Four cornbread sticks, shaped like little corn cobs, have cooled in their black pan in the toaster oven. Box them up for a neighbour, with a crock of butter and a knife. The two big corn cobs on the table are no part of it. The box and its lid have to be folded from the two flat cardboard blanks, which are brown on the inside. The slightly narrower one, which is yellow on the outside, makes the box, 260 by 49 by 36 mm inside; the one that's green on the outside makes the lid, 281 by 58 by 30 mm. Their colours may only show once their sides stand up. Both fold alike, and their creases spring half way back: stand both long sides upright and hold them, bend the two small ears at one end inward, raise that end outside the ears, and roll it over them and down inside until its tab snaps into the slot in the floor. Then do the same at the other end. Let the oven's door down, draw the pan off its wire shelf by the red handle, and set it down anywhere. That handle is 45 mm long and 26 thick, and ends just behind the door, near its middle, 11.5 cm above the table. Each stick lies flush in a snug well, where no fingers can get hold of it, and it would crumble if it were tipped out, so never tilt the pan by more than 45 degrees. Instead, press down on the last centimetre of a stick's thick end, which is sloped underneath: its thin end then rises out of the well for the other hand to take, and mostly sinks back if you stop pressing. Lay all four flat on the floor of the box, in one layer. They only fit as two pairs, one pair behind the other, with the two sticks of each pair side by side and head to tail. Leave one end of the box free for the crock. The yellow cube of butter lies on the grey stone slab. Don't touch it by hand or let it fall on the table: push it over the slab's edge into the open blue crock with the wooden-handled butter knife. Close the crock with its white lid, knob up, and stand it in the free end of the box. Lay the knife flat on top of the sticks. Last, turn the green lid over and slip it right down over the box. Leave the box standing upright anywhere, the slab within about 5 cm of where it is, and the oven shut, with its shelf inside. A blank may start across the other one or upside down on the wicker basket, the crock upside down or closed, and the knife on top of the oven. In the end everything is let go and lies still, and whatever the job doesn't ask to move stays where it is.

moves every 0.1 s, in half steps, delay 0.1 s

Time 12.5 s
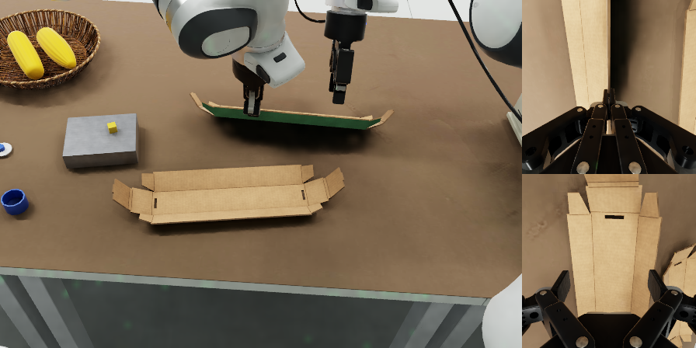C548 R542663445497591458492458410088e580563366 L501663436501598520492520402003e416552353

L500494502
hold
hold
hold
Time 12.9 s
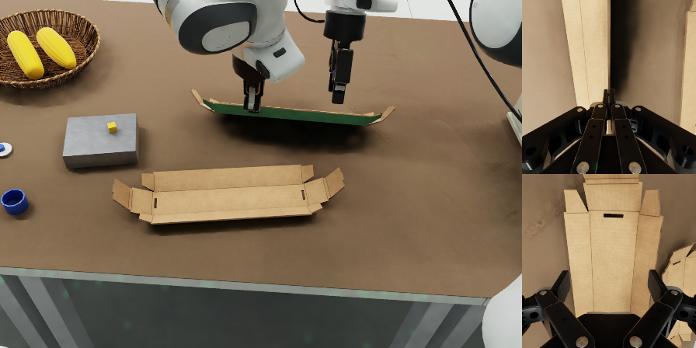C548 R542663445497591458492458410088e580563366 L501662436502598520492520402003e416552353

hold
hold
hold
hold
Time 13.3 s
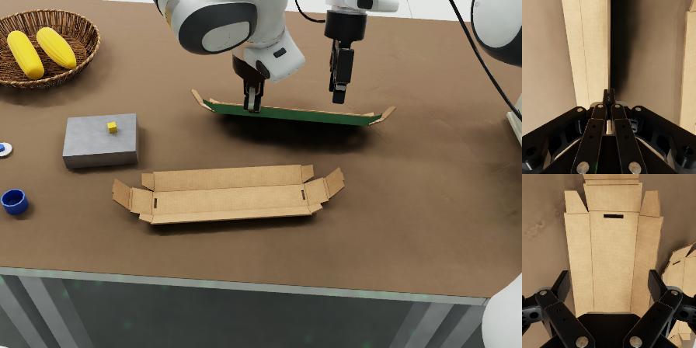C548 R542663445496590458492457410088e581563366 L501662436502598520492520402003e416552353

hold
R502504500 L498514496494500500496
R502508500 L498530494488500501496
R502512500 L499540490484500501496
R502514500 L501546490482500501496
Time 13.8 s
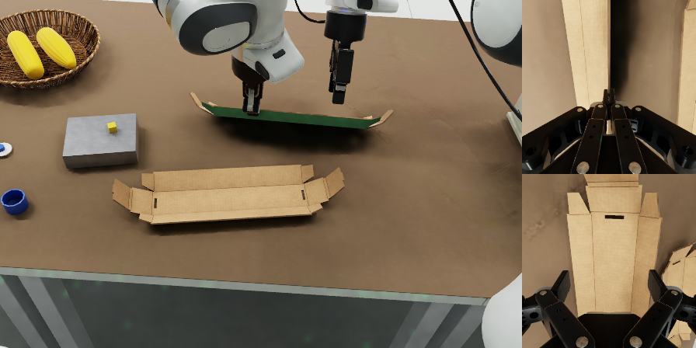C548 R542663444496590457492457410088e581563366 L501664435501598518492518402003e416553354

R502510500 L504536496486500501496
R502510502 L504534498484500501496
R502510502 L504532498484500501496
R502510502 L504528498486500501496
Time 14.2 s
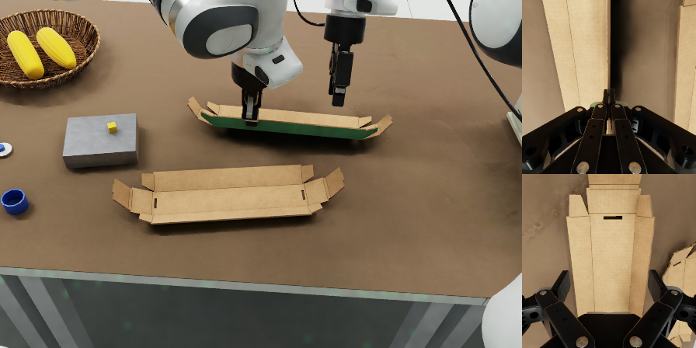C548 R542664444496590457492456410088e581564367 L500668433500599510492510401003e416555357

R502512502 L504530500486500499496
R502514502 L504530500486500499496
R500514502 L504526500488500499496
R500516502 L504526502490500501496
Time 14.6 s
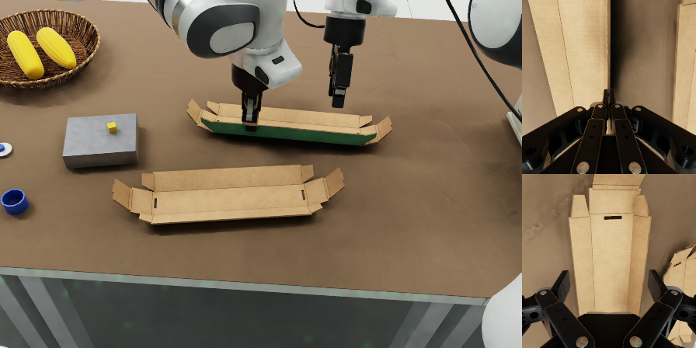C548 R542665444496590456492456411088e581564367 L500671433500600504492504400003e417557360

R500516502 L504526502492500500496
R500514502 L504522502494500500496
R502512502 L504516502
R502510502 L504512502
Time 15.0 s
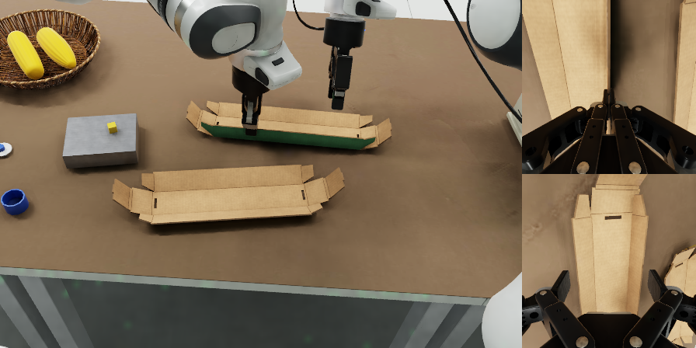C548 R542666444496590456492456411088e581564368 L500673432500600501492501400003e417558363

R502508502 L504510502
R502508502 L504508502
R502508502 L504508502
R502506500 L504508502
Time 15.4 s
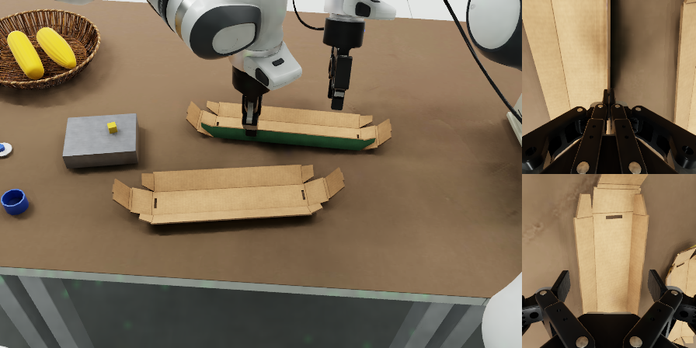C548 R542667444496590456492456410088e580565368 L500674432499600501492501400003e417559363

R502504498 L504506502
R504500496 L504506502
R504498496 L502506502
R504498496 L502506500
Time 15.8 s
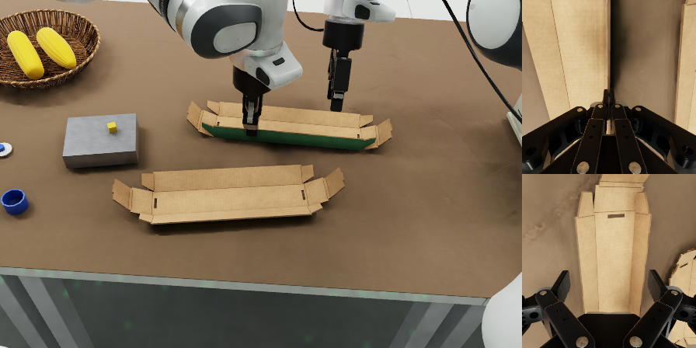C548 R542668444496590457492457410088e580565368 L501674433500600500492500400003e417559364

R504496496 L502506500
R504496496 L502506500
R504496496 L502506500
R504496496 L502506500
R504496498 L500506500
R504494498 L500506500
R502494498 L500506500
R502494496 L500506500
R502506494 L500506500
R500520492 L500506500
R500530492 L500504500
R500536494
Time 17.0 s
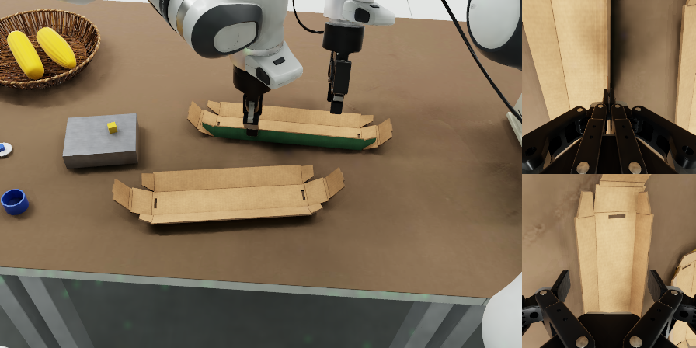C548 R542670444496590458492457410088e581564368 L501674433500600500492500400003e417559364

R500538496
R498540498
R498532502
R498522502
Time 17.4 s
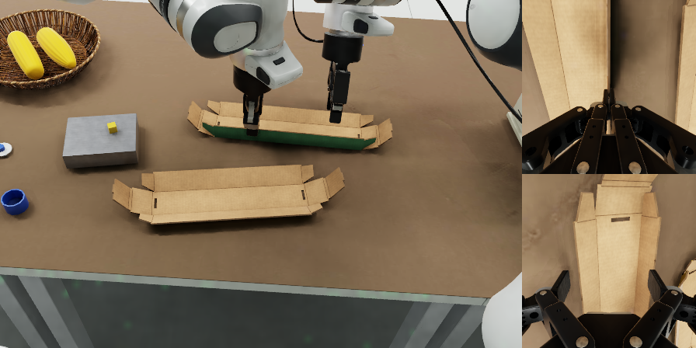C548 R542674443496591458491458410088e580565368 L501674433500600500492500400003e417559364

R498512504
R498508506
R498506506
R498506506
R498506506
R498506506
R496506496
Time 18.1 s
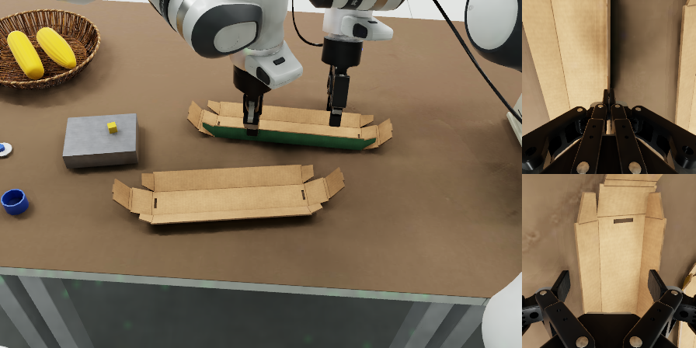C548 R542676443496591458491458410088e580565368 L501674433500600500492500400003e417559364

R495504488
R495504480
R496504472
R498498468
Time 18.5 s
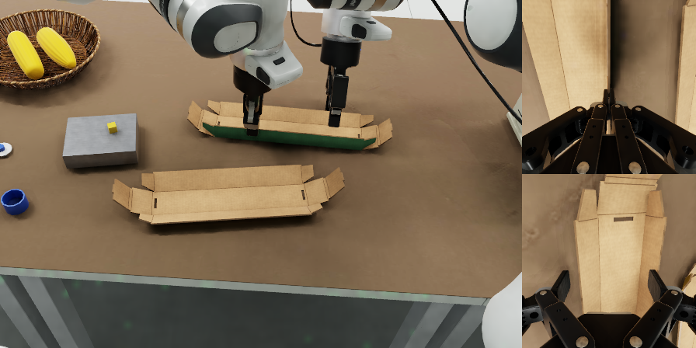C548 R542676443496591458492458410088e580565368 L501674433500600500492500400003e417559364

R500492464
R500486460
R500482460 L500504498
R500478460
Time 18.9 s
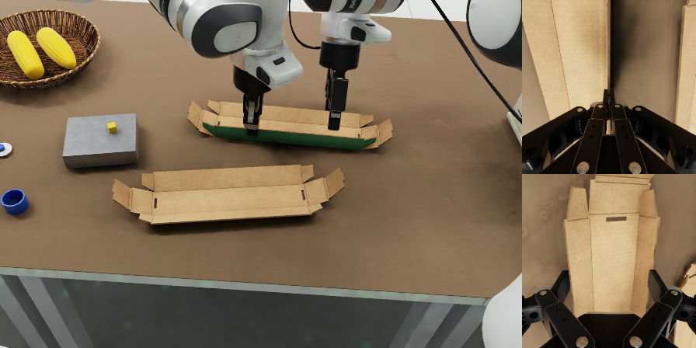C548 R541676440497591458493458410088e580563366 L501674433500600500492500400003e417559364

R498476462
R498482464512502501500
R496490466524502501500
R496498468534502498500
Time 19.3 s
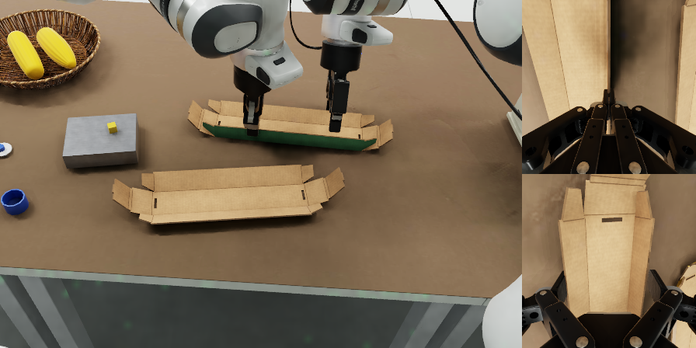C548 R541675439497592461493461408088e580561363 L501674433500600500491500400003e417559364

R500498466538500496500
R504498464540502496500
R506504464540504496500
R506514462540504494500
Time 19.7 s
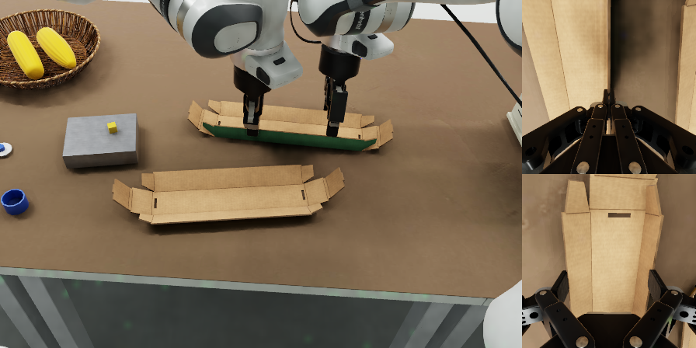C548 R540676440498598480494480402088e580554355 L501674433500600500491500400003e417559364

R506524460540504494500
R506534464526504495493
R506546466512506497493
R508556471500506498485
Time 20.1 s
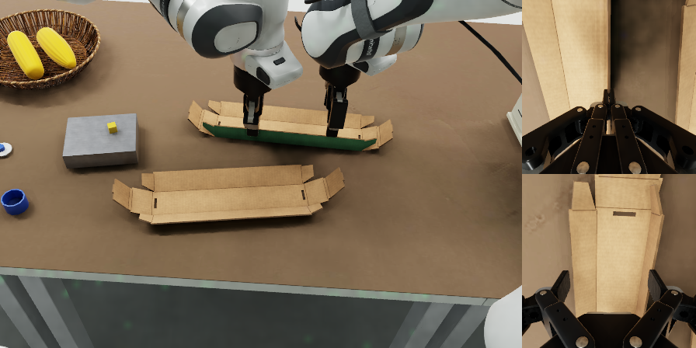C548 R540673440499600501495501400084e581548345 L501674433500600500491500400003e417559364

R509568481496506498492
R509570481494506498492
R511570481494508498500e492516529
R511564479494508498491
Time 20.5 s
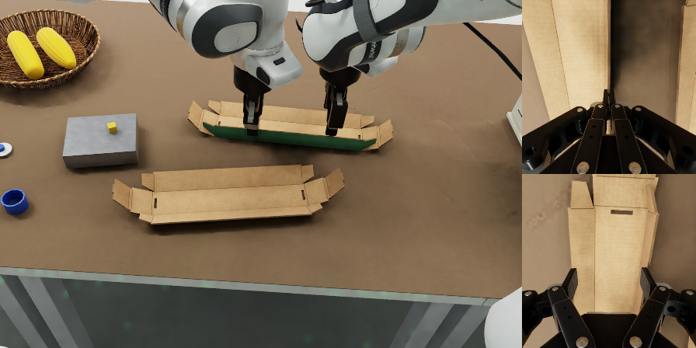C548 R540672440499600503495503400073e581547343 L501674433500600500491500400003e417559364

R511558479494508498491
R511558479494506498491 L498500500500500500514
R513558479494508498500e495510522 L498498500500500500514
R513552479494506498500 L494468502500500500514
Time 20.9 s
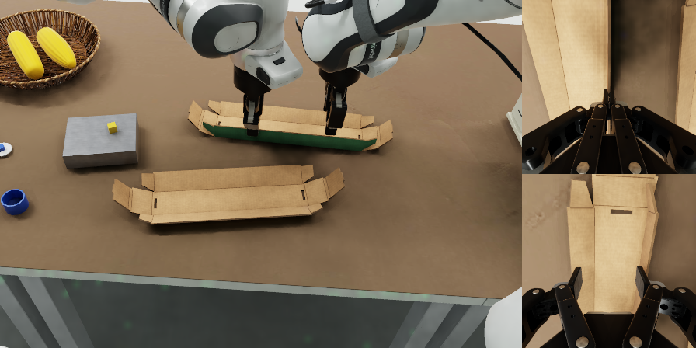C548 R540673439499600502495502400064e581547343 L501674433500600500491500400009e417559364

R507534488496506498500 L488434507
R506512496498506500500 L486414509
R506506496498506498500 L457424520504498500523
R506506496498506498500 L427444526504498502523
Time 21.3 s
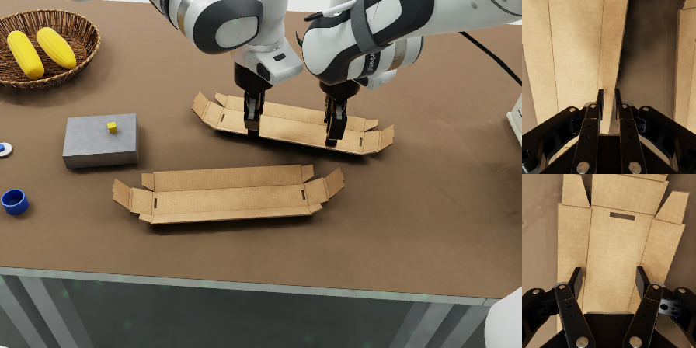C548 R541678438500600501494501400064e581548345 L501672433501600498491498400017e416559364

R506506496498506498500 L427460520504498504522
R506506496498506498500 L417476519504498504527
R506506496498506498500 L421484513504498504519
R504506496 L422484508504498502518
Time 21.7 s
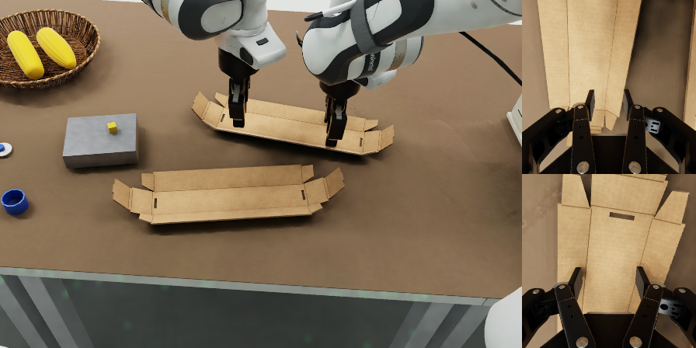C548 R541678438500600501494501400064e581548345 L494670438501600498491498400047e413558363

R504506496 L440480505506500502505
R504504496 L446476505506500502518
R504504496 L452476505508500502518
R504504496 L454474505508498502517
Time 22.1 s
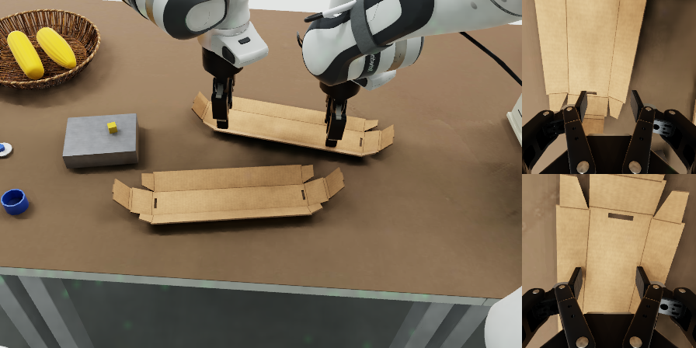C548 R541678437500600501492501400064e581548345 L487672440501600496491496400066e411558364

R504504496 L454474505508498502505
R504504496 L456474505508498502500
R504504496 L458474504508498502500
R504504496 L460474504508498502500
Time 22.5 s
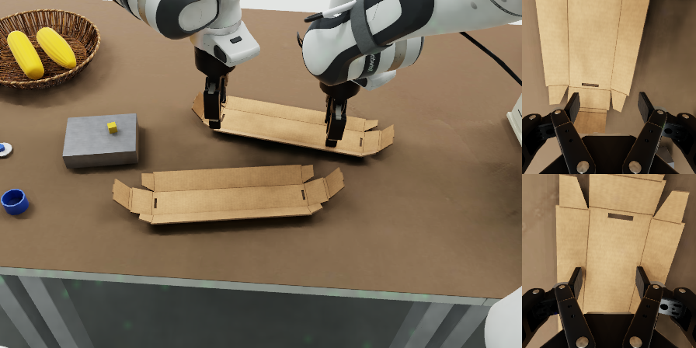C548 R541678437500600501492501400064e581548345 L483673442501600496491496400077e410557364

R502504496 L460474502508498502500
R502502496 L464474502508500502500
L470472500508500502500
L474472497508498502500
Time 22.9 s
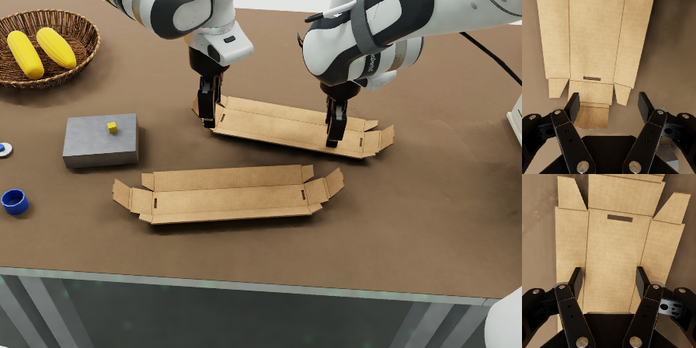C548 R541678437500600500492500400064e581548345 L481673443501600496491496400077e409557364

L478470497508498502500
L478470495508498502500
L478470497508498502500
L478470497508498502500
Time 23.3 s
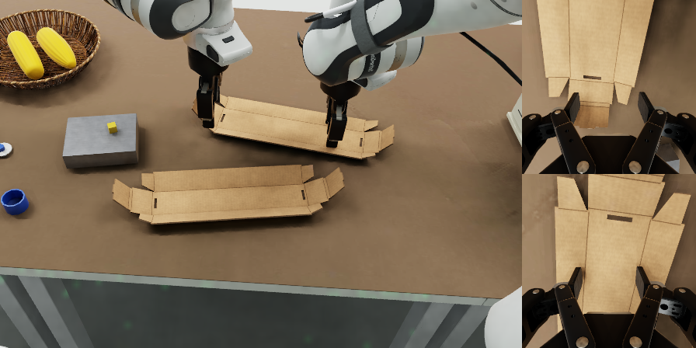C548 R541678437500600500492500400064e581548345 L481673443501600496491496400077e409557364

L478470497508498502500
L478470497508498502500
L478470497508498502500
L478470497508500502500
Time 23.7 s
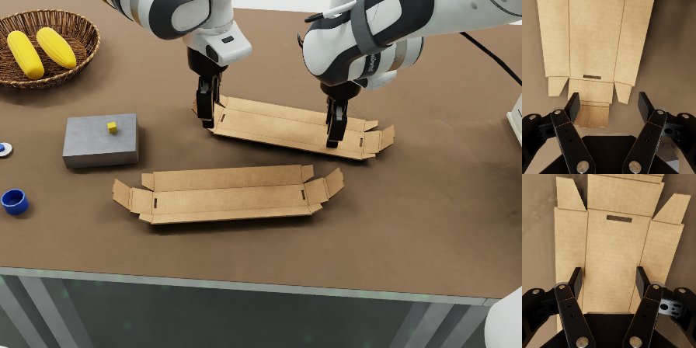C548 R541678437500600500492500400064e581548345 L480673442501600496492496400077e409557363

L484472499508500504500
L490476501506500502500
L496480502
L500486504
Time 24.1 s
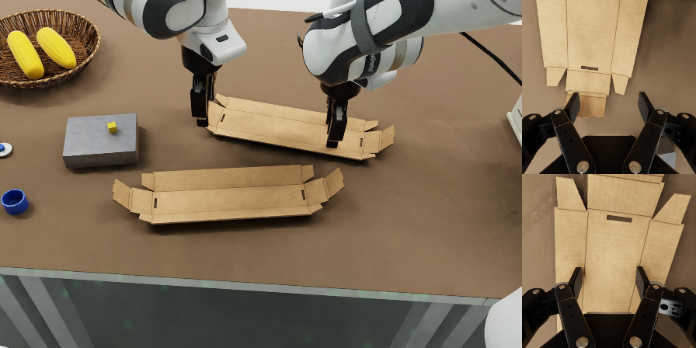C548 R541678437501600500492500400064e581548345 L478671442500600498492498400077e409555360

L500488506
L500488506
L502486508
L502486508
L502486508
L502486508
L502486508
L502486506
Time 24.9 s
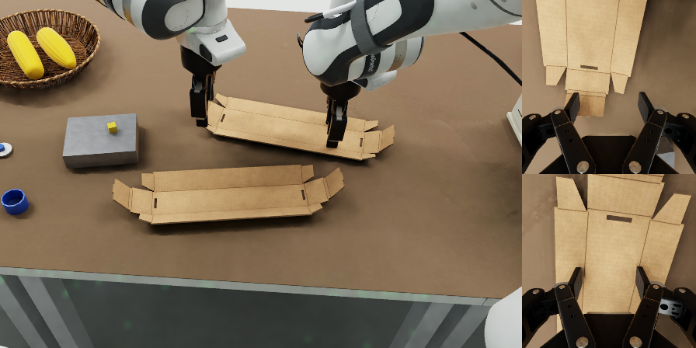C548 R541678437501600500492500400064e581548345 L478671442500600499492499400077e409554359

L500490504
L502494504
L502498502
hold
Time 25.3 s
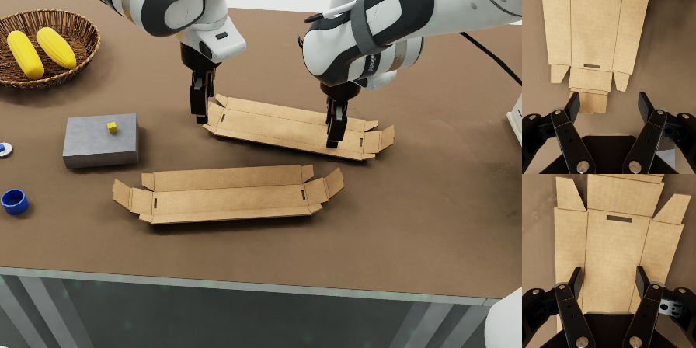C548 R541678437501600500492500400064e581548345 L478670442500600500492500400077e409554359

hold
R500482500
R502462498
R498432502496502506506
R493402510495506512506
R489402519497506516506
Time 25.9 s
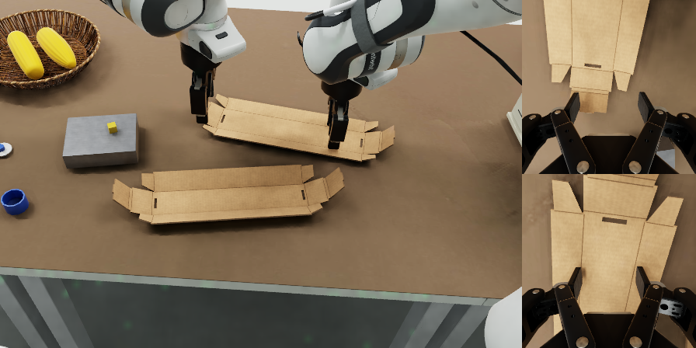C548 R542677435501600497491497400067e581548344 L478670442500600500492500400077e409554358

R484414529493508524500 L518476493508502500494
R480434533490510533500 L533452484516504499494
R482454533490508531500 L535450482516504499494
R478464539488510535509 L546460467528504498490
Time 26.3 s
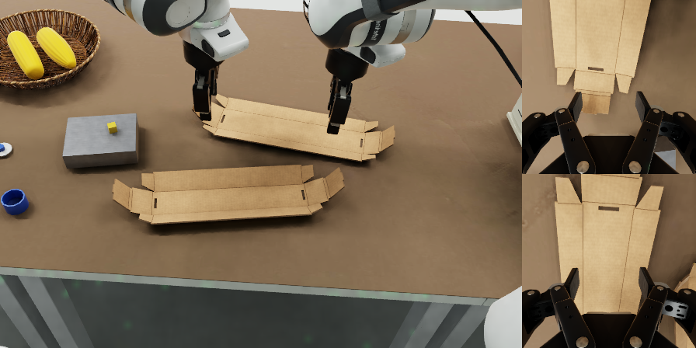C548 R540668436492599492486491401070e583546342 L480667443501600503490503401071e409553357

R472472544484512537509 L552476461536504496490
R465476550482514543509 L559492455546504495481
R463476556481514545500 L559498449550504497490
R461476560481514547509 L559500449552504497481
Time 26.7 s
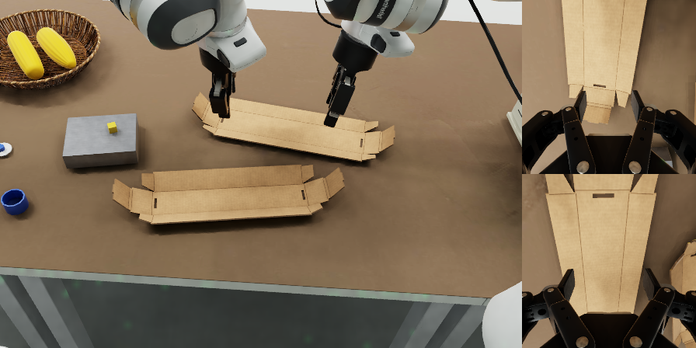C548 R538666437476596484481480404079e584548346 L490663439506598519487520403057e412549350

R462476562481514549508 L559498451552506495489
R462474562481514547508 L556498457550506495480
R463474558485514545500 L552498463544504493490
R467472556488512539500 L542498470536502492491
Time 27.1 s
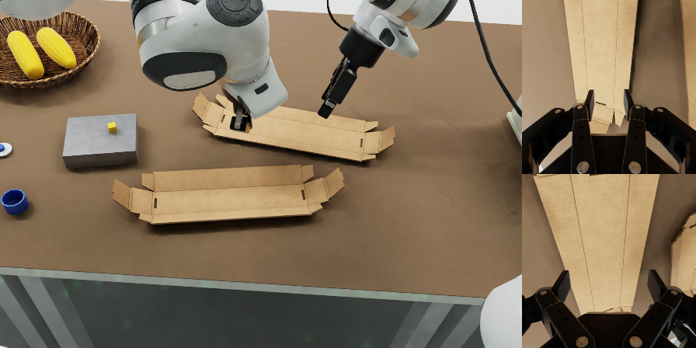C548 R534666441456587476479464409087e586552353 L500663432508590543483544412036e415548344

R473472548496508528500 L533506478526502493494
R478472539501504520500 L521514487520500493494
R482470535503502514500 L516518491514500495494
R486468531505500512500 L514522493512500495500
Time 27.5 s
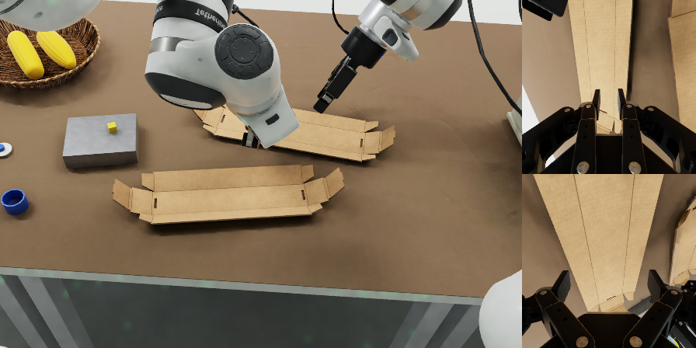C548 R532666444447581473479457412087e588555358 L505664429510583554482555419026e417548343

R488468529505500510500 L516524493508500496500
R490470529505500510500 L518528493508500496500
R492472529505502510500 L518530493506500496500
R492472529505502510500 L518530493508500496500
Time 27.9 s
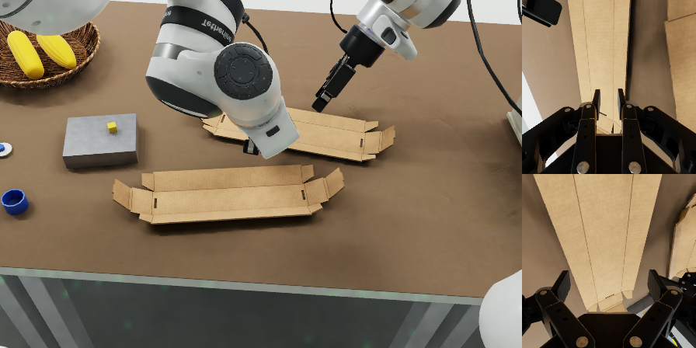C548 R532666444447580473480456412087e588555358 L506665428512581558482559421025e417548343

R492472531507502510500 L516524495506500498500
R492472531507502510500 L514518497
R492472531507502510500 L510514499
R492472531507502510500 L508510504
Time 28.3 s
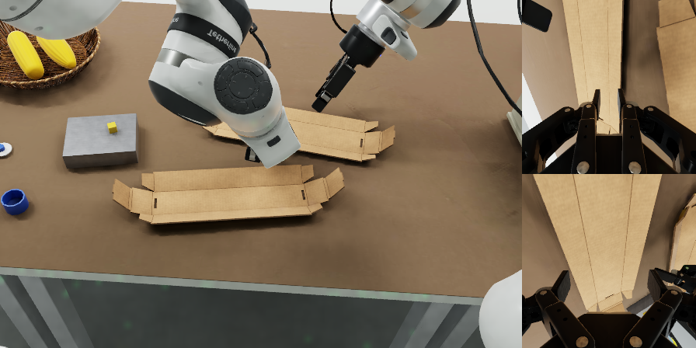C548 R532666444447580472480456412087e588555359 L507667427513580559482560422025e418549344

R492472531507502510500 L508510504
R495476526504502508500 L508510504
R497486518502500506500 L508510504
R498494508 L508510504
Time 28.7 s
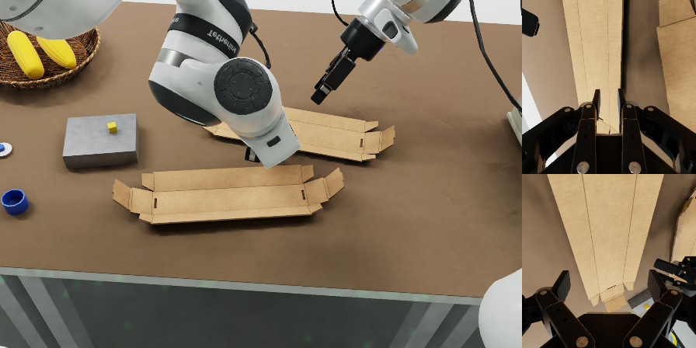C548 R531663447444579475480458412087e588555359 L507668427513580559482561422025e418549345

L508510504
R496502500 L510508501
L510506501
L508502504
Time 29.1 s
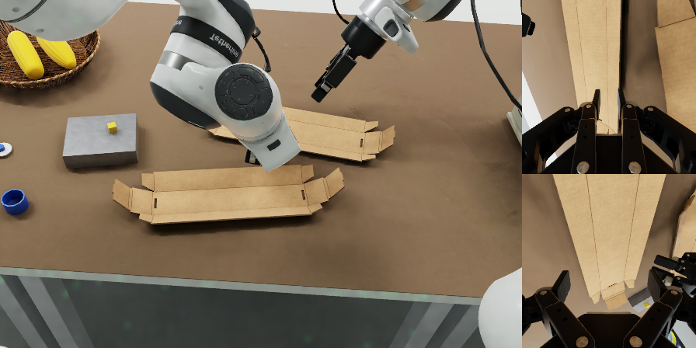C548 R531663447444579475480458411087e589556359 L507669427512579560483561423025e419549345

L506498506
L504498506
L504498506
L504498506
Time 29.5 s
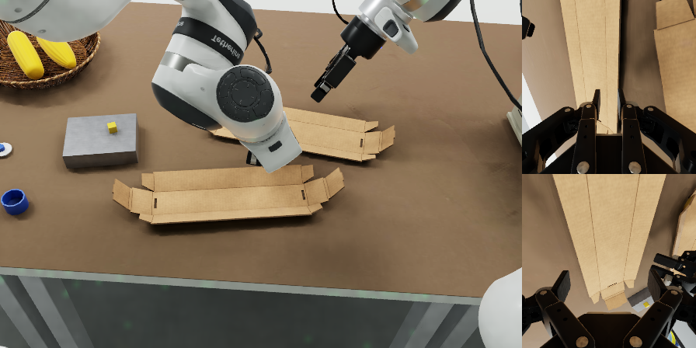C548 R531663447444579475481458411087e589556359 L507669427512579560483561423025e419549345

L506498506
L506498506
L506498504
L506498504
L506498504
L504498504
L506510508
L507524510
L509534512
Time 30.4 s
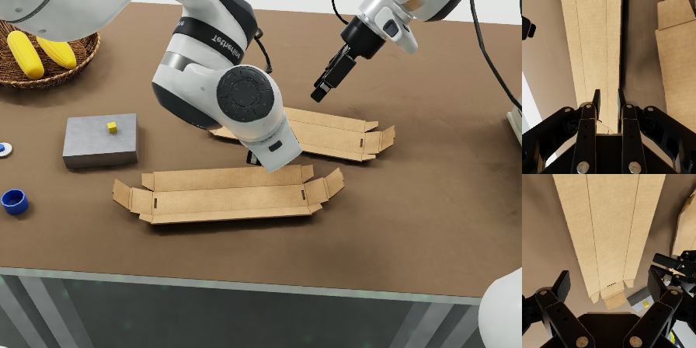C548 R531662447443578475481458411087e589556359 L507669427513579561483562423025e419550346

L511542511
L511532509
L511524509
L509518510
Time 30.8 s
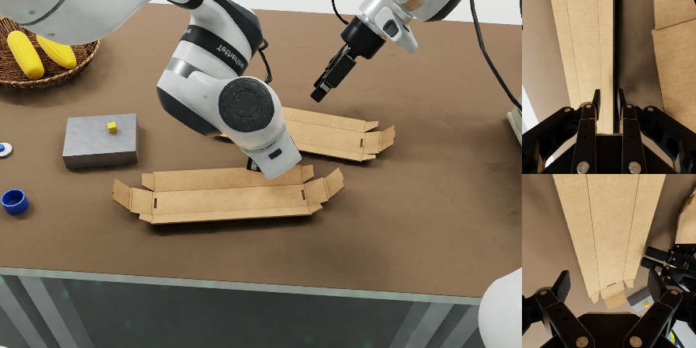C548 R531662447443578475481458411087e589556359 L508674428512579560483562423025e420552350

L509508510
L506504508
L507502510
L507504514
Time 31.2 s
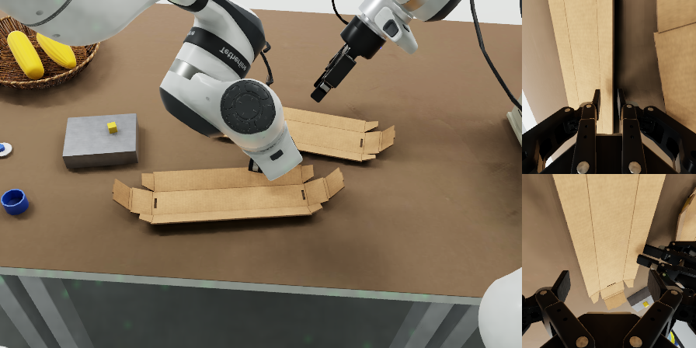C548 R531662447443578475481458411087e589556359 L508676429512579560483562423025e421553351

L507504518
L507504522
L507506518498502498491
L505508512498502500491
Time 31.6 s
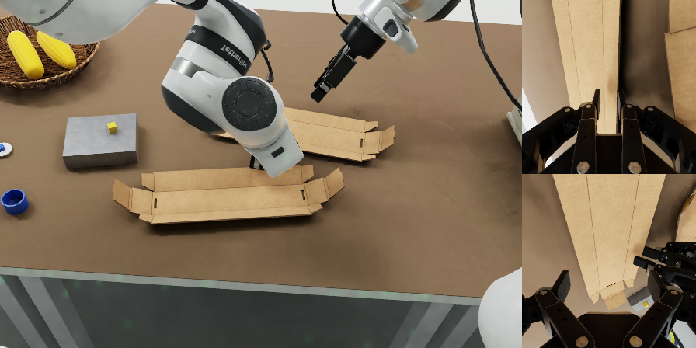C548 R531662447443578475481458411087e589556359 L509676431512578561484562423025e421553352

L504510506498502500482
L504508502498502500490
L504506502500502500483
L504502502500502500492
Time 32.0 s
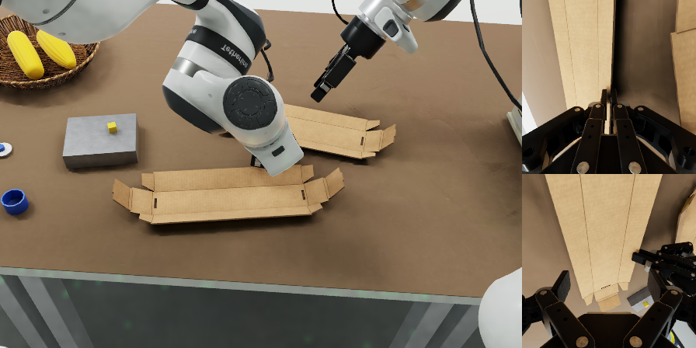C548 R531662447443578475481458411087e589556359 L509677432512579560484562423008e421554354

L504502502500502500492
L504502500498502500492
L504502500
L504502500
L504502500
L504502500
L504502500
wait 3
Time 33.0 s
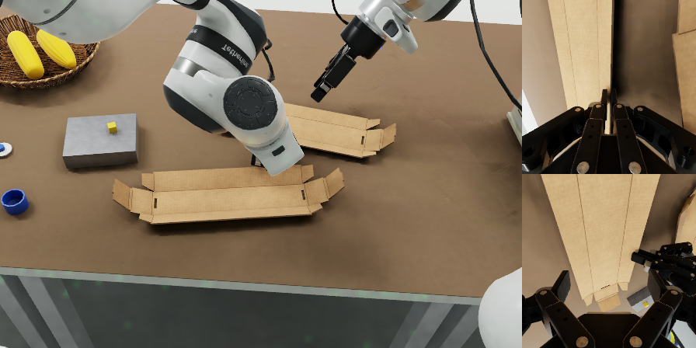C548 R531662447443578475481458411087e589556359 L509677433513578561483562423007e422554354

hold
L500502498
L500504496
L500504496
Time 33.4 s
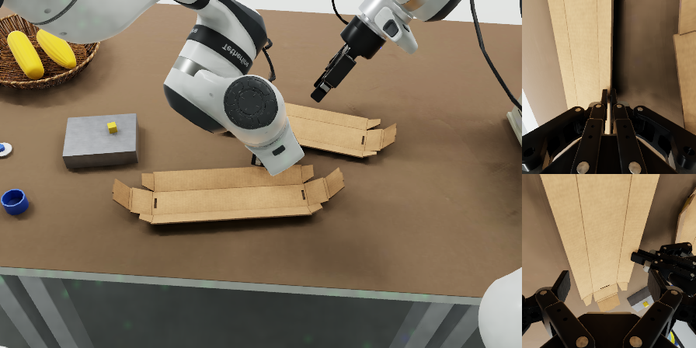C548 R531662447443578475481458411087e589556359 L509676433513578561483562423007e422554354

L500504496
L500500500
L502496504
L502492508498502498493
L505488510
L503486514500504498493
L501484516
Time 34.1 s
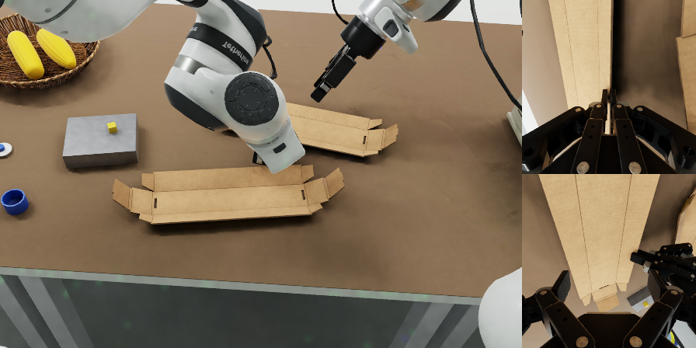C548 R531662447443578475481458411087e589556359 L510676433513579560482562423006e422554354

L499486512
L498490508
L498492504500500500514
L496494502500500500509
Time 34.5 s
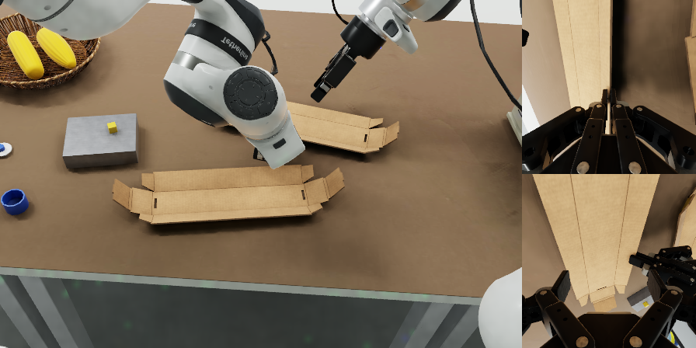C548 R531662447443578475481458411087e589556359 L511675435514579560481562424006e421554355

L498500504500500498509
L498504508
L499506510
L499506514
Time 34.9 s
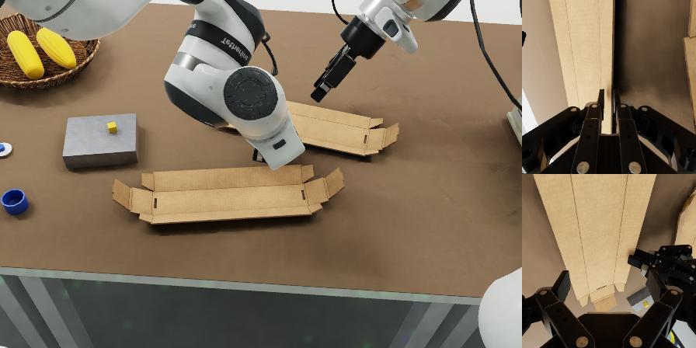C548 R531662447443578475481458411087e589556359 L511676435514579559481561423015e421555355

L499502514
L501498510
L498498508
L498498506
